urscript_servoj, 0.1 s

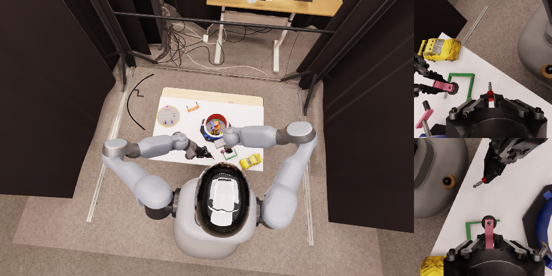R joints 23 66 -95 98 26 -41 -37, 362 -65 76, -1 0 -100, 91 42 -1, 14. L joints 7 -39 70 -97 15 -15 27, 315 29 60, -4 -64 -77, -57 64 -51, 10. Camera -1 42 1400, 31 2 -95, 10 -99 1
servoj([0.4054, 1.1525, -1.6538, 1.7023, 0.4583, -0.7129, -0.6479]) # right
rq_move(221) # right
servoj([0.1202, -0.6875, 1.2166, -1.6959, 0.2679, -0.2579, 0.4690]) # left
rq_move(230) # left

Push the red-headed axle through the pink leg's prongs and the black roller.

rq_move(255) # right
servoj([0.0984, -0.6649, 1.2311, -1.7440, 0.4243, -0.2757, 0.4251]) # left
rq_move(255) # left
